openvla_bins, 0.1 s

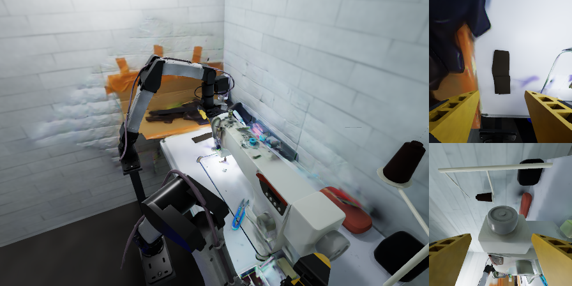R 222 278 480, 79 -40 47, 2 78 63, 93. L -31 -117 1119, 1 81 59, 49 51 -70, 71. Camera 680, 0 -80 -60

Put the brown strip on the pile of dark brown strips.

128 128 128 128 128 128 255 128 129 128 128 128 128 194
